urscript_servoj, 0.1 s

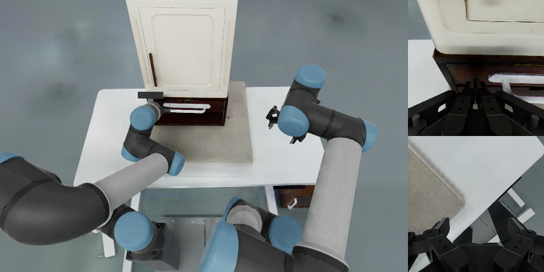R joints -205 -117 116 -90 -91 18, 330 -257 307, 0 -1 -100, -68 -73 1, 85. L joints -208 -99 141 -172 -70 -22, 503 230 221, 71 1 -71, 2 -100 0, 1. Camera -146 23 1050, 53 1 -85, 2 -100 1
servoj([-3.5786, -2.0363, 2.0236, -1.5659, -1.5815, 0.3156]) # right
rq_move(0) # right
servoj([-3.6294, -1.7324, 2.4523, -3.0062, -1.2212, -0.3755]) # left
rq_move(251) # left

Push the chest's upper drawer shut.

rq_move(2) # right
servoj([-3.6290, -1.7378, 2.4567, -3.0036, -1.2218, -0.3749]) # left
rq_move(255) # left
